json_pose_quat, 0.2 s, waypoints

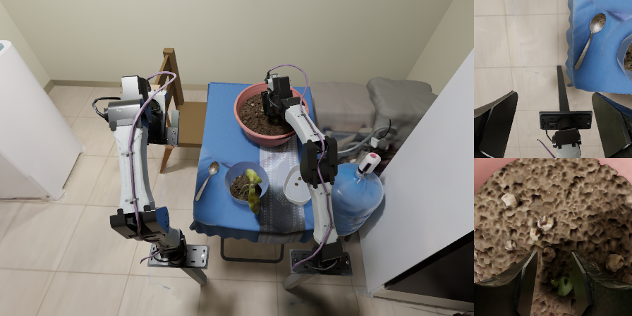R 605 -74 120, 72 22 -66, 30 -95 1, 39. L 279 291 317, 48 -2 -88, -3 -100 1, 87. Camera -176 32 988, 52 3 -86, 4 -100 0
{"right": {"position": [0.605, -0.074, 0.120], "rotation": [0.060, -0.899, -0.142, -0.409], "gripper": 0.039}, "left": {"position": [0.279, 0.291, 0.317], "rotation": [0.007, 0.969, -0.012, 0.248], "gripper": 0.087}}

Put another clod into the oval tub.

{"right": {"position": [0.607, -0.069, 0.101], "rotation": [0.057, -0.905, -0.139, -0.397], "gripper": 0.040}}
